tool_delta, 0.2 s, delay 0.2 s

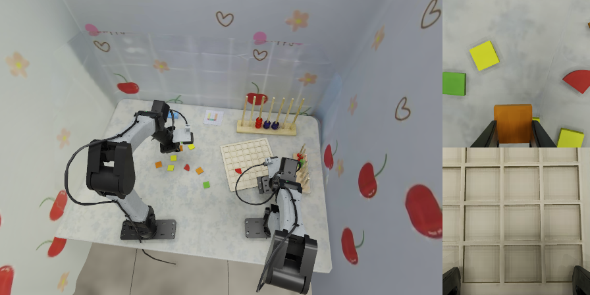R 190 895 357, -11 87 49, 98 1 20, 80. L -191 836 484, 28 95 12, 14 9 -99, 24. Camera 914, -1 87 50, 100 1 0

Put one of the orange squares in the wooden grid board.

R488497503502495503501 L568503519501497495494
